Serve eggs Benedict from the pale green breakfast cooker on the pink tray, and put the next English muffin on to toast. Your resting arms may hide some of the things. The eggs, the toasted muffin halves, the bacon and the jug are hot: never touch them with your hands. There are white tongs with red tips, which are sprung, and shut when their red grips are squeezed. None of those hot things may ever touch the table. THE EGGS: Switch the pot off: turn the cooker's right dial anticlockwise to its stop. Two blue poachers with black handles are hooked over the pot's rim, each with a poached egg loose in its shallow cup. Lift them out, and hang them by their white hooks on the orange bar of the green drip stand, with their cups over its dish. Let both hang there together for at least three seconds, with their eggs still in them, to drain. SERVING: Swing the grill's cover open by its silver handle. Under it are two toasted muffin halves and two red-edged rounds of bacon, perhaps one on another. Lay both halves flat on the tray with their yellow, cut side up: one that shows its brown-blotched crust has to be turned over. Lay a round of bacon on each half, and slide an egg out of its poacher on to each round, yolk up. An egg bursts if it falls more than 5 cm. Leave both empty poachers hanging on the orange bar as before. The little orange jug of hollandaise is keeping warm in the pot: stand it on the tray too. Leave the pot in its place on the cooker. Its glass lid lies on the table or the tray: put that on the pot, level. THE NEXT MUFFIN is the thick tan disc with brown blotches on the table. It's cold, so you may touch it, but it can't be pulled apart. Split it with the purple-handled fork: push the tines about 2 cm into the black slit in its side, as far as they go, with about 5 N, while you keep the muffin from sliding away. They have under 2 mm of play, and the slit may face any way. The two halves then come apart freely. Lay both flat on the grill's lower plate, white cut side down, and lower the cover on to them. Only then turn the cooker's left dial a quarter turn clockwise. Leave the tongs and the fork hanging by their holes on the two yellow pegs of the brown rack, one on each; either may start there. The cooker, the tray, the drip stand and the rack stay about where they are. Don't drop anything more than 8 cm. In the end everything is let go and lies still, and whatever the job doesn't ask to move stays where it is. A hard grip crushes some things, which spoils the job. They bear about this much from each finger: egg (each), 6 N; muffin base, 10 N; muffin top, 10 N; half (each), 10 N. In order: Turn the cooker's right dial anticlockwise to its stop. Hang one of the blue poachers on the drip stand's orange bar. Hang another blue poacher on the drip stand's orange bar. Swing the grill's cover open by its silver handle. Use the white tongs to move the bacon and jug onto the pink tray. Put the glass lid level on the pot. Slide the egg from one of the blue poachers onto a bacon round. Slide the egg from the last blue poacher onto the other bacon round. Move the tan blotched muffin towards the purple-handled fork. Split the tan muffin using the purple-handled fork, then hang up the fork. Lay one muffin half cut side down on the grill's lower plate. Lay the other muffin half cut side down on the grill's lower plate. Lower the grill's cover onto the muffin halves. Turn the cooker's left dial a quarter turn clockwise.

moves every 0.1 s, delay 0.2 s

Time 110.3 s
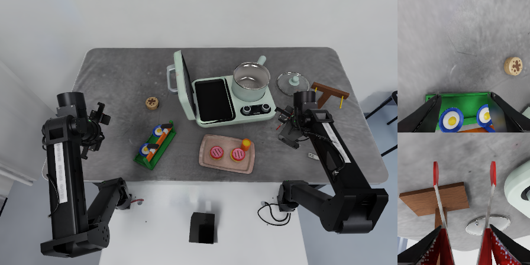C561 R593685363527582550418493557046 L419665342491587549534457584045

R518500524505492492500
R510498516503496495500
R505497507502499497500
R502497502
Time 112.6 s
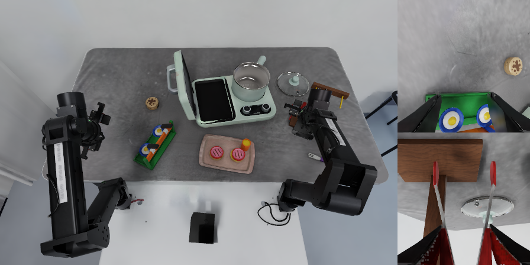C561 R606687378531573561411500545046 L419665342491587549534457584045

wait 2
R499502501
R499504501
R499504501
R499503499
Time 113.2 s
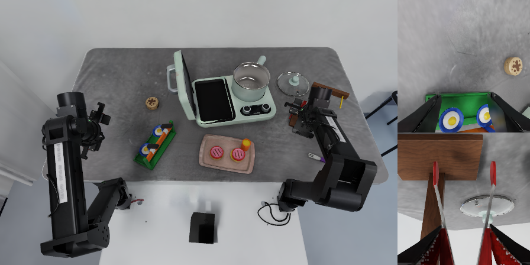C561 R606687379530573561411500545046 L419665342491587549534457584045

R499502499500500501520
R499502499500500501520
R500502499500500501511
R500502499
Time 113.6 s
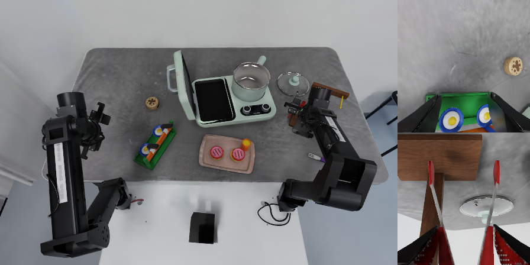C561 R606688379530573562410499544059 L419665342491587549534457584045

hold
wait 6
R496492492
R493484485
R491479481
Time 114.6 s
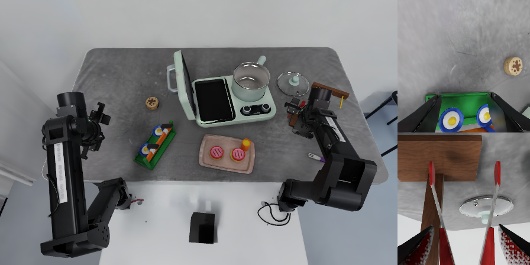C561 R606687378529573562410499544065 L419665342491587549534457584045

R492479481
R500473492500502499489
R508467503501502498489
R510457516503503498493
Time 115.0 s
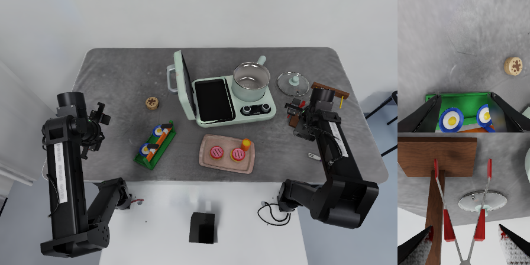C561 R603680373529573562410499544063 L419665342491587549534457584045

R507452522503503498500
R500453532503503498500
R494457538502503498500
R490468546
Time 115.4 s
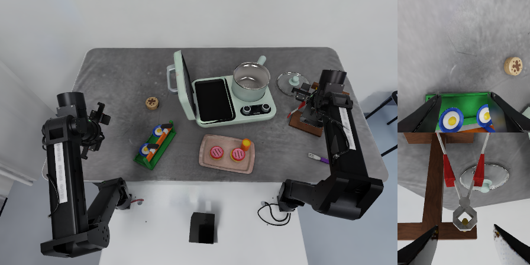C561 R605663380532569565411499546054 L419665342491587549534457584045

R489476550
R493491553497500501500
R498503554495499502500
R503521551494497502500
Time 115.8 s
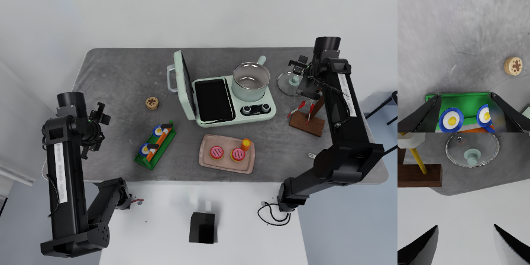C561 R602651399534568565412500547054 L419665342491587549534457584045

R504533548495496502500
R506542544496497502500
R506545543497498502500
R508548537496498502500
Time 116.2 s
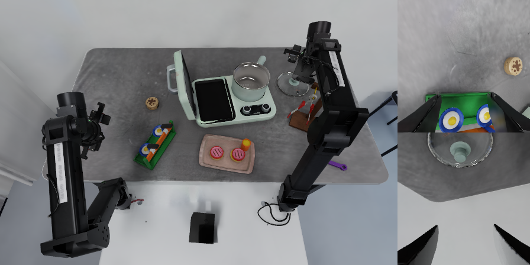C561 R604663420529575560410500544054 L419665342491587549534457584045

R510551533496498502500
R515551524494497503500
R518551518492495504500
R520542509490494504500
